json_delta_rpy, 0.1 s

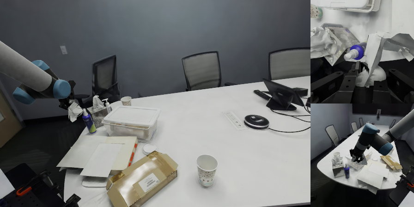R 529 339 260, 40 16 -90, -84 -34 -43, 5. Camera 120 -539 640, 72 52 -45, 54 -84 -10

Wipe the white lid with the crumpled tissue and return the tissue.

{"arm": {"position": {"x": 39.0, "y": -18.4, "z": -2.8}, "rotation": {"roll": 1.1, "pitch": -2.5, "yaw": -1.4}, "grip": 0.00}}
